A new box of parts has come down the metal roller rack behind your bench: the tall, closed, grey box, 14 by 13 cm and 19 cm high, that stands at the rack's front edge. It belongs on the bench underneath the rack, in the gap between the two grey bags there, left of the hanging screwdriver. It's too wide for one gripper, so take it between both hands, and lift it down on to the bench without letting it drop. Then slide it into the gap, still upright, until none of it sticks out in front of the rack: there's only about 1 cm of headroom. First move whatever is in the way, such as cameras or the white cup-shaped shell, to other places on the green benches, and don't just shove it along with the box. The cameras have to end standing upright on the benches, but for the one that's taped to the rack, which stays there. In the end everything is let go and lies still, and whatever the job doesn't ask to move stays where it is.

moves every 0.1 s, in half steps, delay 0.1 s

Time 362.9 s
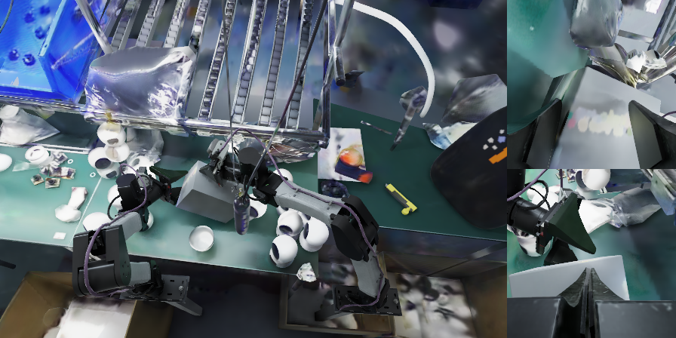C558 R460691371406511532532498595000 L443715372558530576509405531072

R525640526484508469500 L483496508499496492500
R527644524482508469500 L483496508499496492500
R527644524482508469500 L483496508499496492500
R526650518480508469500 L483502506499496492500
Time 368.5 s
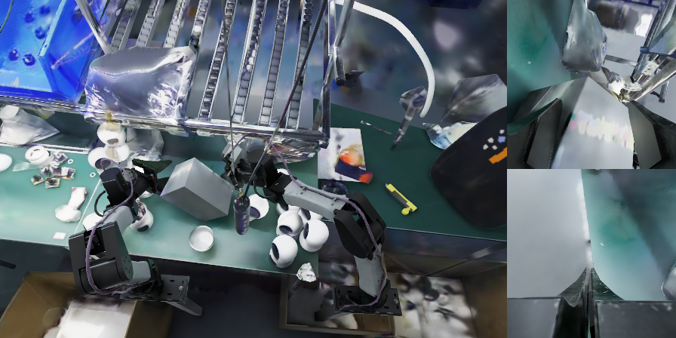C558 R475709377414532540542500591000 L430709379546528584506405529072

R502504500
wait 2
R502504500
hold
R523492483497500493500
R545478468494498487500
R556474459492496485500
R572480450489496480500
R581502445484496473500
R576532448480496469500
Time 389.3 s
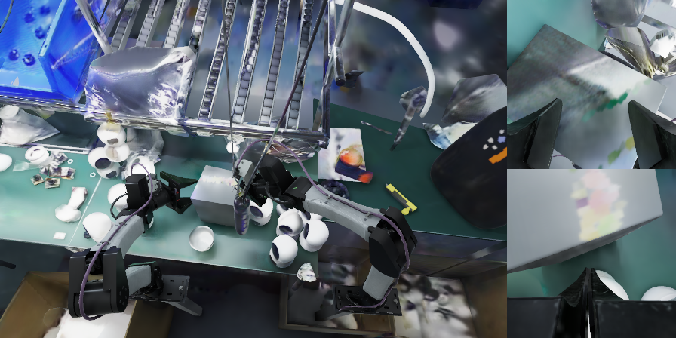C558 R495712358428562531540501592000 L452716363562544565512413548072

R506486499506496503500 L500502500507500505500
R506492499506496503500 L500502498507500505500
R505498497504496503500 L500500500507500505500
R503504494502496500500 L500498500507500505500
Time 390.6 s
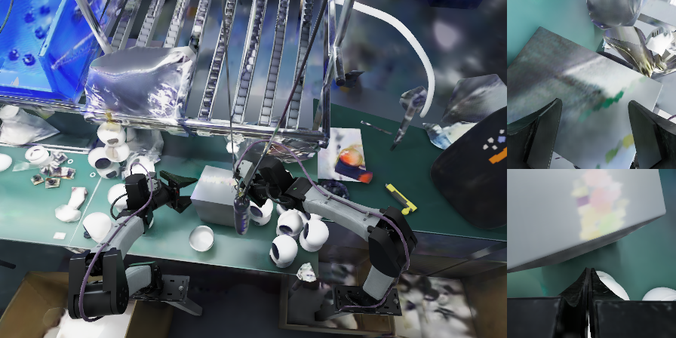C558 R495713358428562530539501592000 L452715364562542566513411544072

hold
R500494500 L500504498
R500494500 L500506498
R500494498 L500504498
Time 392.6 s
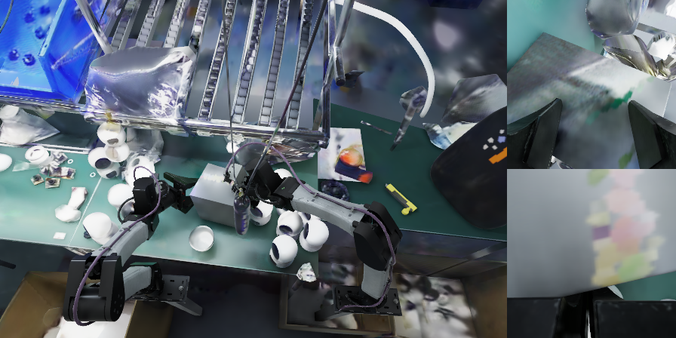C558 R490718358430566527537500593000 L455716365555542572515410541072

R382416522515494538500 L534442475501538478500
R374418535514496540500 L524454485495538477500
R371424544516500541500 L521460493493536477500
R374430549517502539500 L523468493491536475500
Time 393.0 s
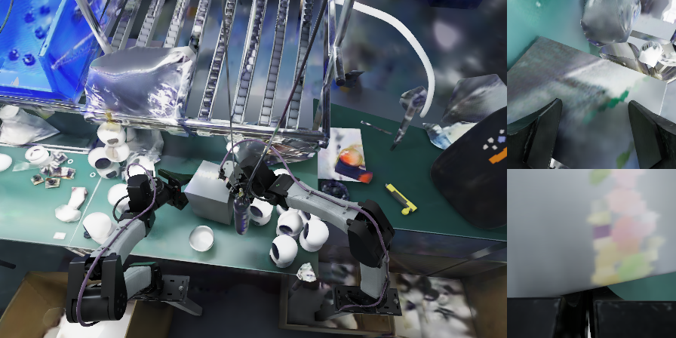C558 R484717360429565528537501593000 L449714368552541575515409540072

R376434547517502539500 L525468491493536475500
R376434547517502539500 L525466493496536473500
R376434545515502538500 L525464495496536473500
R377434543515500538500 L527462498498534471500
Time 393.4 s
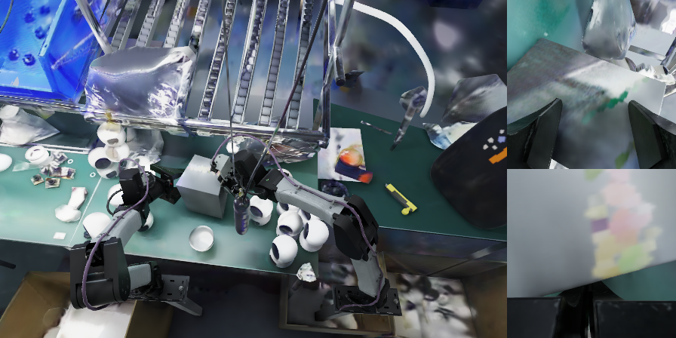C558 R477718367429563531540501592000 L442715374548543577514410541072

R376436537515500538500 L529462496498534471500
R378438531513500538500 L531464494498536471500
R384446520513498536500 L538470487500538472500
R390452509513496536500 L545476482500538472500
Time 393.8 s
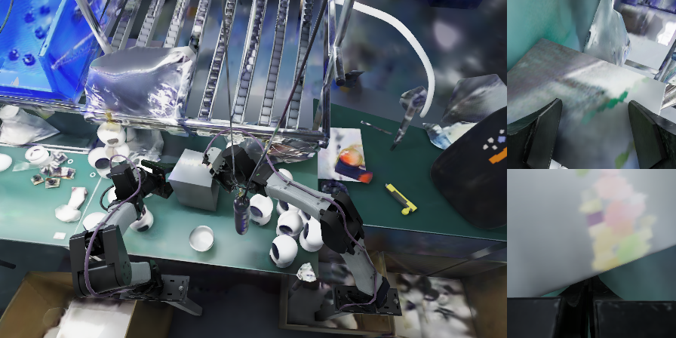C558 R469718376428559536544500590000 L433715380542543580512410542072

R406466495510494532500 L559488468498540471500
R415478486508494529500 L568498463494540471500
R434494495507498523500 L559504468493532477500
R449508503506502517500 L546510474493524481500
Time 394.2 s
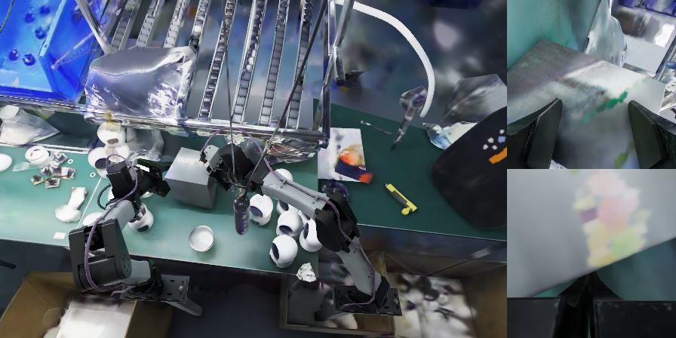C558 R467718376427558536545500589000 L431715381543542580511410541072

R468514510505504511500 L533510480492520485500
R485520518503508507500 L522508487494516487500
R509494520505510507500 L512482486498516488500
R533468523507510507500 L500454486499516490500
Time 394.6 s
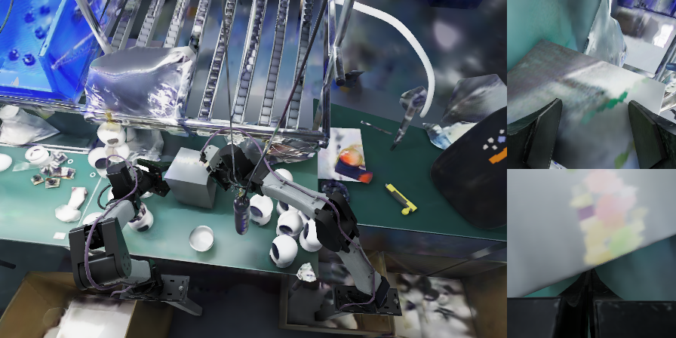C558 R467719377427558537545500589000 L431715381543542580511410541072

R538460517505508507500 L500458488497514490500
R530438514507506509500 L499464492497512492500
R522428519508506513500 L501482490495510493500
R516442512507502511500 L501494490491508493500
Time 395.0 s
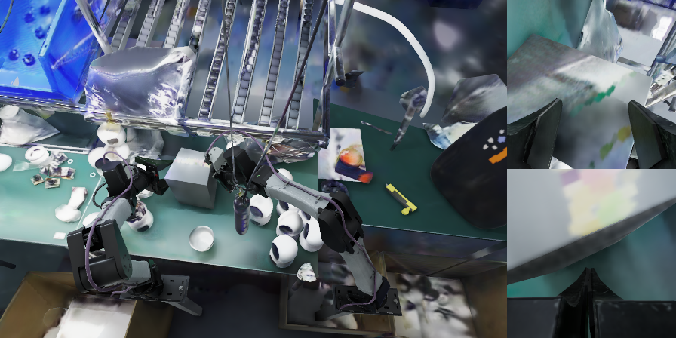C558 R471719377428558538547500588000 L430712380547541578510409541072

R517460506503500507500 L497494493493506495500
R518472505 L497492495493504495500
R516476504 L498492498495504495500
R513474506 L500490498495504495500
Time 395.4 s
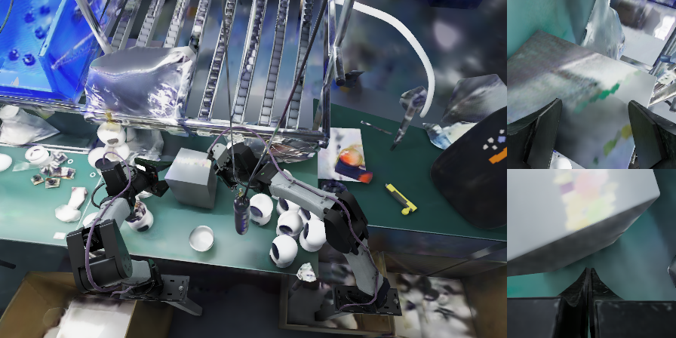C558 R473716377427556538547501589000 L430713379548542577510410543072

R509472507503502505500 L500488500497506495500
R507472509503502505500 L500488500499506496500
R507472509503502505500 L500488500499504496500
R507472509503502505500 L500492500497504495500
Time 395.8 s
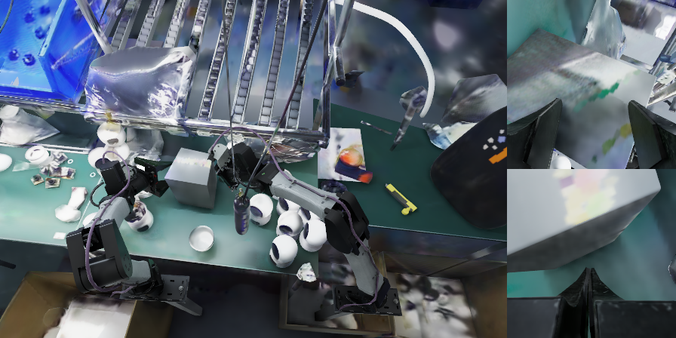C558 R473716377426556538546501589000 L430711379548542577510410543072

R507474509503502505500 L502498498497502495500
R503480505
R500492502 L500506498
L500506500
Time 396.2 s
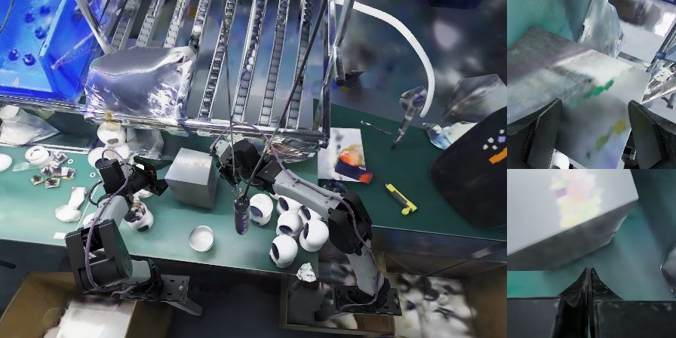C558 R474712378426554539547500588000 L430710379550542576509411544072

R498506500 L500506500
R498506500 L500506500
R498506500 L500506500
R498506500 L500504500
R498506500
R498506500
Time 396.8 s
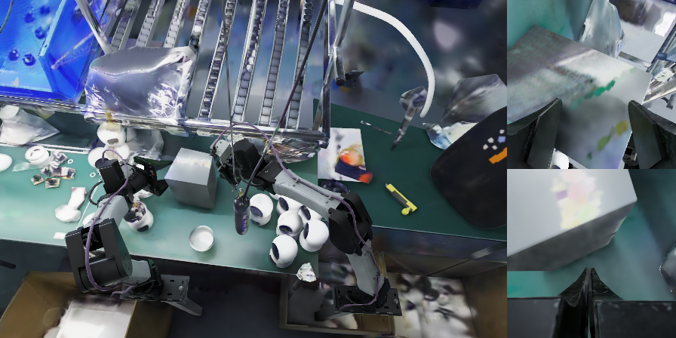C558 R474711378426554540547500588000 L430711379550542575509411544072

R498506500
R498506498
R513494494 L478490483505504511494
R526484488 L456478468509506523494
R528482488 L458474468509508523500
R536458487 L468458453516514533500
R542442488 L481454437521520539500
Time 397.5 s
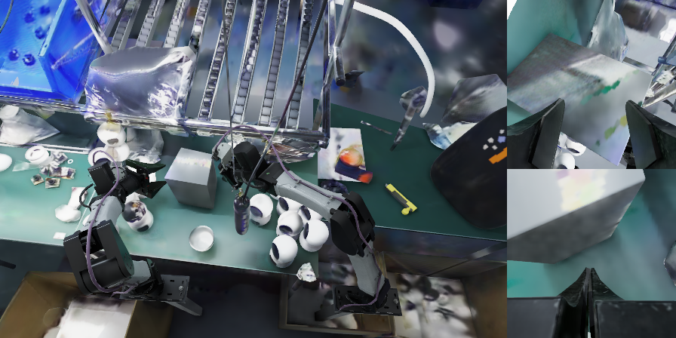C558 R477712376426555538547501588000 L422710375546546576516411544066

R551440483 L485460419522522546500
R553442481 L488464411521522549500
R555452480 L505476420521524551500
R558462476 L518486428519526551500
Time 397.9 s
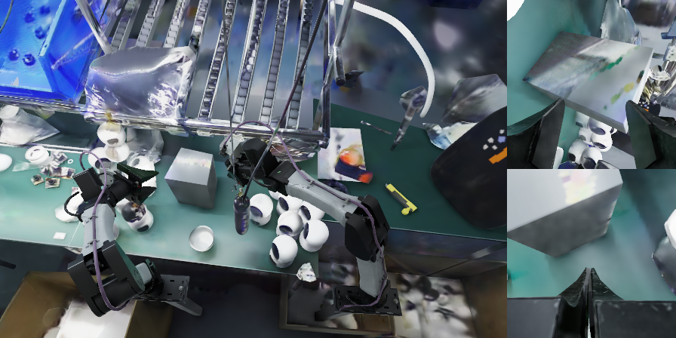C558 R483702374424551541547500588000 L419705364541548578537414534066

R560472474497502495500 L534500444519526553500
R562474472497502495500 L541516453517522553500
R565476471499504496500 L544532460515518553500
R564474473498506498500 L541536465513514552500
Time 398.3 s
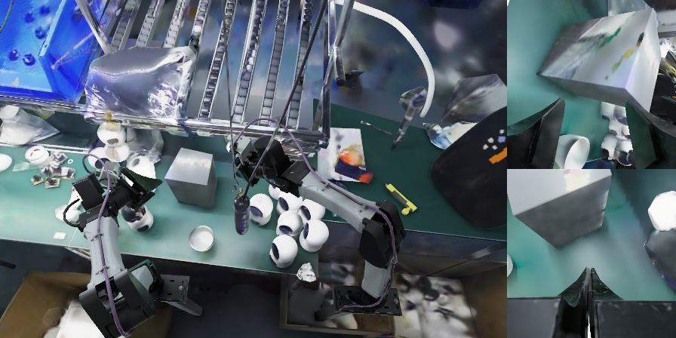C558 R491697371424550542548500588000 L425704357539548578560422518066

R564474475500508500500 L534534471514510555500
R564474477500508500500 L528530476518508555500
R564476479500510502500 L523528481520508557500
R561472480502510502500 L518524488522506558500
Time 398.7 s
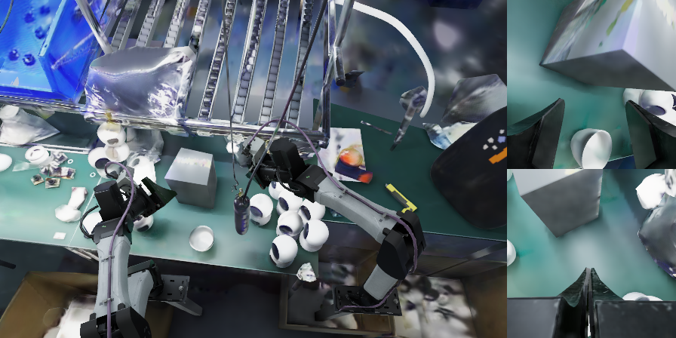C558 R499693368425549544550500586000 L433708352537551578575435508066

R561472480501512504500 L514526500524504558500
R561470482501512504500 L508526511526502558500
R561470484501514504500 L505528525528500559500
R561472486501514504500 L501522536532500557500
